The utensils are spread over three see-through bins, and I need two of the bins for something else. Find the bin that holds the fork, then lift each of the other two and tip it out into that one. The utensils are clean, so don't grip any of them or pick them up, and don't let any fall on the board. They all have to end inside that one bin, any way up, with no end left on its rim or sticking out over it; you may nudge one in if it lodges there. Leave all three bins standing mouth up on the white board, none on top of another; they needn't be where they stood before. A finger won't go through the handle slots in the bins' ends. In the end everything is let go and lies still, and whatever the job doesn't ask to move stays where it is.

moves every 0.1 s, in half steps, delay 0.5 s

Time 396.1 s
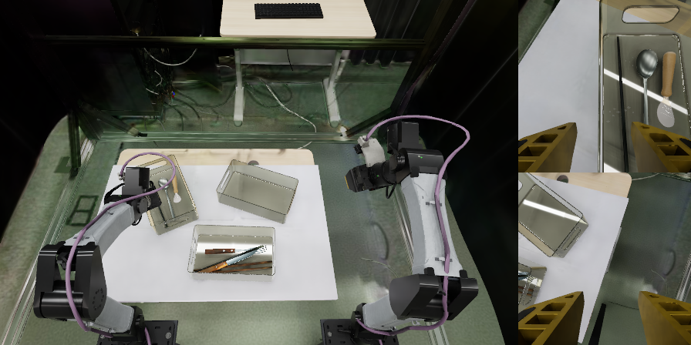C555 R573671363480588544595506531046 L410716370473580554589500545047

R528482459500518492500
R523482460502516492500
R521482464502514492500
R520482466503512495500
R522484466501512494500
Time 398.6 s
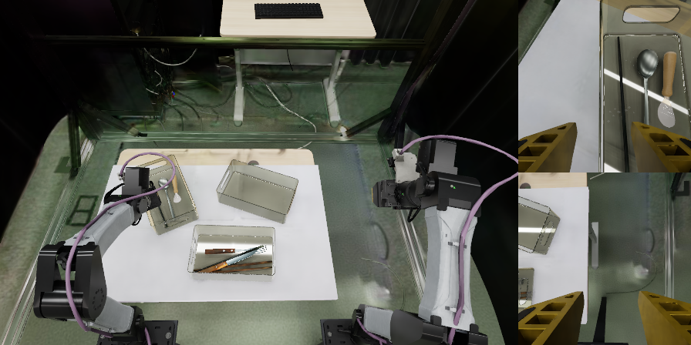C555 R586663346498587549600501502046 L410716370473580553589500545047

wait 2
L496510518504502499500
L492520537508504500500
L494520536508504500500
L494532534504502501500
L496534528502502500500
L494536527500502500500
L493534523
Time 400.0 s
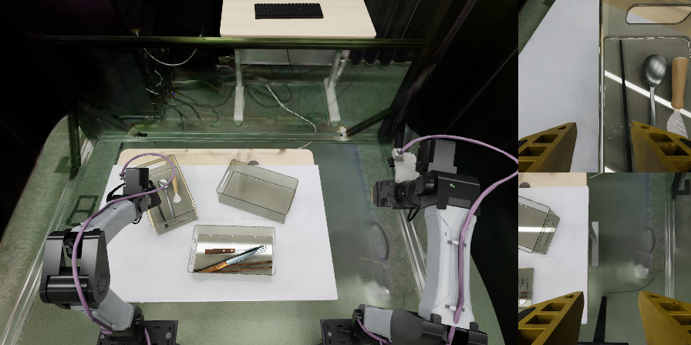C555 R586663346498588548600501502046 L408723375473580554589500545047

L498518518
L500512516
L503508515
L503504513
L503504513
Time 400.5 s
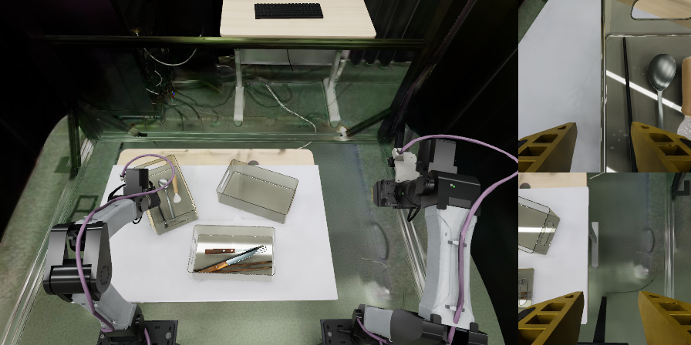C555 R586663346498587549600501502046 L406726376473580553589500545047

L504506511
L504504511
L502500509
L502494509
L501494506
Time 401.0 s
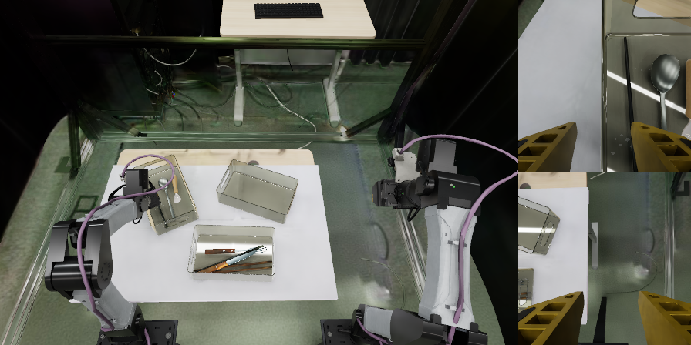C555 R586663346498587549600501502046 L406728377473580553589500545047

L501494506
L501494504
L499496504
hold
hold
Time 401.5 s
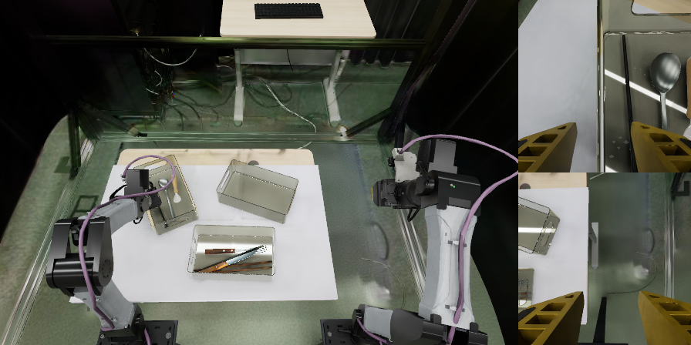C555 R586663346498587549600501502046 L406729377474580554590499544047

hold
L500500498498498500460
L500500498498500500460
L500502498498498500474
L503504497
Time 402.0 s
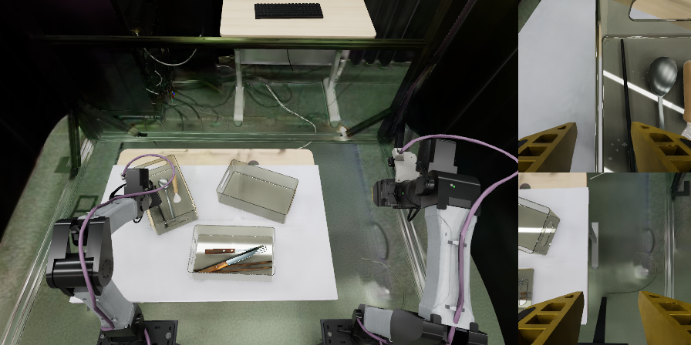C555 R586663346498587549600501502046 L406728378474580554590499544047

L503504497
L501504496
L500504498
L502494492494500499498
L501484486492500498498
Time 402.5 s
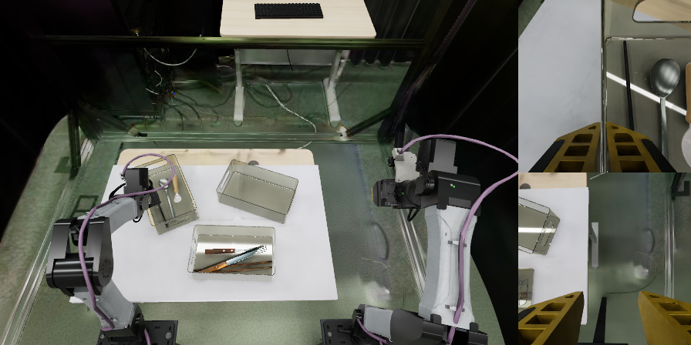C555 R586663346498587549600501502046 L406728378473580554590499545003

L502444492496500499498
L500406498502500500498
L500410498
L500422502510500502498
L499434514516500502498
L497438522520500501498
L498438526522500501498
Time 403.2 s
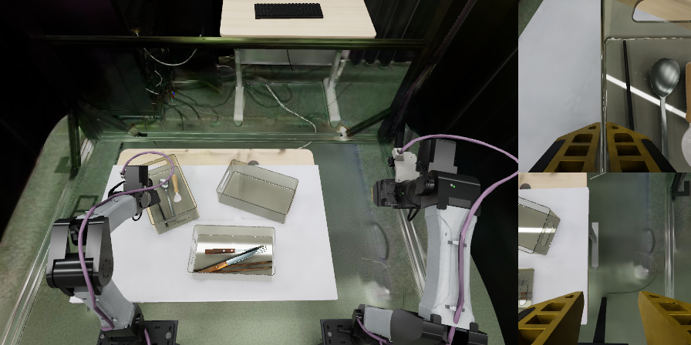C555 R586663346498587549600501502046 L406726378474582551589500545003

L498438526522500501498
L500440529522500501498
L498448528520500501498
L499468522516500502498
L499488514510500500498
